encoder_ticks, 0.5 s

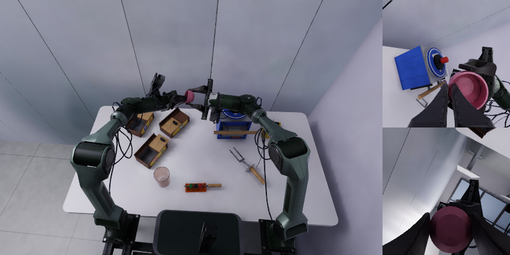R joints 21 120 -96 93 54 41, 448 54 320, 22 97 -13, -86 13 -50, 51. L joints -4 102 -75 -88 52 42, 447 81 310, 46 -85 -26, -23 -40 89, 5. Camera -146 17 981, 56 3 -83, 5 -100 0
2286,3416,960,3109,2664,2513,51,2006,3214,1192,1050,2643,2526,5

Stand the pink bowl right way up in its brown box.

2286,3417,959,3106,2665,2529,78,2005,3213,1194,1051,2640,2537,0
